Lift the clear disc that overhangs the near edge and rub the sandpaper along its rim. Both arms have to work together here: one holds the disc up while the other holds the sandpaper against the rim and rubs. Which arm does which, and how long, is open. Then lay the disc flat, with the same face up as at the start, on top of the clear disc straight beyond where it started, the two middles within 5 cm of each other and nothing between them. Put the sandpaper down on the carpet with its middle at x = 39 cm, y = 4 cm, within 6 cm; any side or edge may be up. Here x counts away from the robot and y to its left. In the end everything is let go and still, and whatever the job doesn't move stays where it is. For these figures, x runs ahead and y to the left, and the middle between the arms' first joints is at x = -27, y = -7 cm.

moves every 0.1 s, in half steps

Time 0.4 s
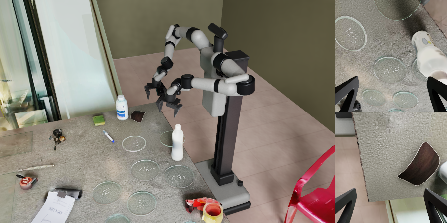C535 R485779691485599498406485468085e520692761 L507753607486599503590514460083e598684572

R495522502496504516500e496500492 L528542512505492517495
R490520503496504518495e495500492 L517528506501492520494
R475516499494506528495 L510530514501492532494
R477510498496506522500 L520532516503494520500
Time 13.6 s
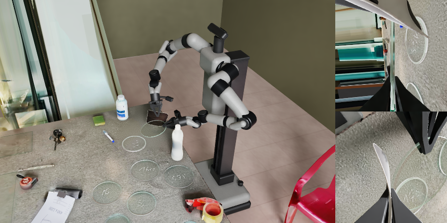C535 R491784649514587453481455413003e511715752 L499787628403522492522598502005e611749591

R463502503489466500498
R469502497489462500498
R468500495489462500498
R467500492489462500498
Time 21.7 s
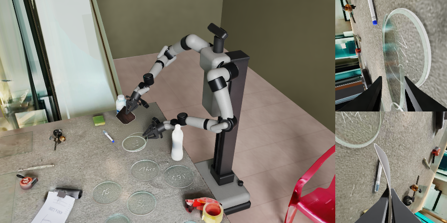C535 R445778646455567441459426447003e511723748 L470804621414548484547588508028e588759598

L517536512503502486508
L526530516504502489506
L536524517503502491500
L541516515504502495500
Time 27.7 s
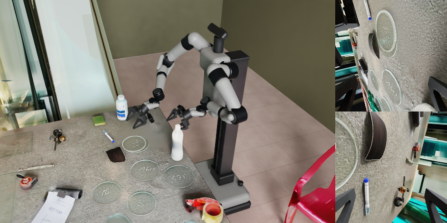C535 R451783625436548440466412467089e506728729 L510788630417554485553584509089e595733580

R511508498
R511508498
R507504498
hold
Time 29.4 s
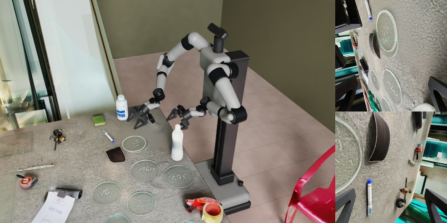C535 R453784625437549440464413466089e505728729 L510787630417554485553584509089e594733580

hold
hold
hold
hold
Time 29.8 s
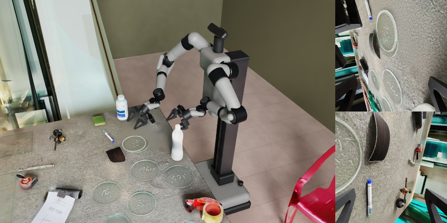C535 R453784625437549440464413466089e505728729 L510787630417554485553584509089e594733580

done
